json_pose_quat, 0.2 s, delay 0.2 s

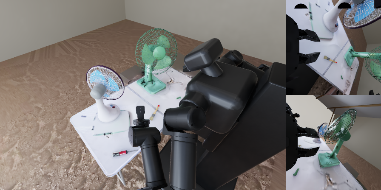R 287 -395 284, 78 57 -27, 6 -49 -87, 40. L 283 159 149, 48 -46 -75, -72 -69 -4, 51. Camera -74 558 945, 46 -53 -71, -76 -65 0
{"right": {"position": [0.287, -0.395, 0.284], "rotation": [0.466, -0.773, 0.193, -0.386], "gripper": 0.040}, "left": {"position": [0.283, 0.159, 0.149], "rotation": [0.121, 0.857, -0.373, 0.334], "gripper": 0.051}}

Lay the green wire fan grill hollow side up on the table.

{"right": {"position": [0.294, -0.411, 0.299], "rotation": [0.566, -0.697, 0.276, -0.342], "gripper": 0.039}, "left": {"position": [0.293, 0.099, 0.133], "rotation": [0.143, 0.831, -0.447, 0.298], "gripper": 0.050}}
